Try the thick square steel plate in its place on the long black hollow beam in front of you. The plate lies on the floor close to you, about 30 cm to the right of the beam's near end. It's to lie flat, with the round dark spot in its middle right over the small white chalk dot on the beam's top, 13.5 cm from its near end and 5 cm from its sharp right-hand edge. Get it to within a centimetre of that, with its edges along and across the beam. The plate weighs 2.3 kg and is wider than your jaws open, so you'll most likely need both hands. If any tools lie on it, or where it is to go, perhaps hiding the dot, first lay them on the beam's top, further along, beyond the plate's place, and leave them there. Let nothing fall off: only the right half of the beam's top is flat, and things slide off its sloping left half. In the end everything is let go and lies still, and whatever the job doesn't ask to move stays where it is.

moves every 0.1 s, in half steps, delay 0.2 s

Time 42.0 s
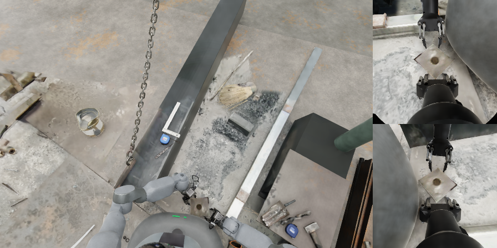C564 R533886267463589526562503578058e608747212 L509884287528592475433500425056e423764275

R423448560511498515490 L579456454493506485490
R421442561511498515490 L583450453492506484490
R420434563512498517490 L583442453492506484490
R420426563513498519490 L583434453492506484490
R420414563513498519490 L581424453492506482490
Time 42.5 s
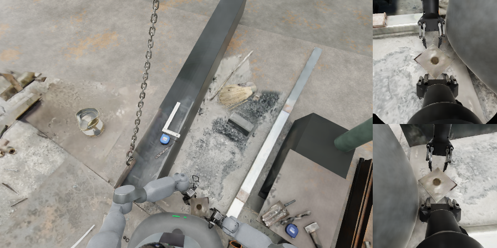C564 R533885267464590525562503579058e609746212 L509883287527593475434499425056e423763275

R420408563515500518490 L581418453491506480490
R420420563515498518490 L584430455491506480490
R422434562515498518490 L583444453492506482490
R421442561513498519490 L581452451492506482490
R419442559513498519490 L581454451492506482490
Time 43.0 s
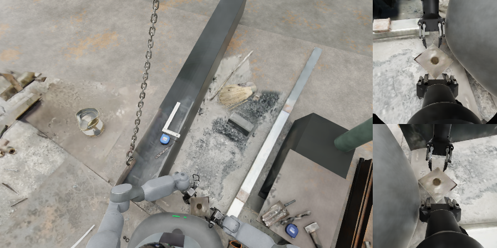C564 R533880268464590525562503578057e611744211 L509878288527593476434500425056e420762276

R419442559513498519490 L581454451492506482490
R419442559515498518490 L581454451492506482490
R419442559515498518490 L581454451492506482490
R419442559513498519490 L581454451492506482490
R419442559513498519490 L580456450490506482490
R419442559513498519490 L580456450490508482490
R419444559515498518490 L580456450491508480490
R419444559515498518490 L581456451491506480490
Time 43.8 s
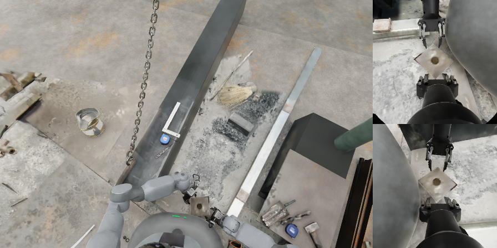C564 R533880268465590525562503578057e611744211 L509877288527593476434499425056e420762276

R419444559515498518490 L500500500500500500490
R418444557513498519490 L500500500
R422446556513498519490 L511494494
R443458545511498513475 L538480481497502491482
R484490508501498504479 L557468470493504485491
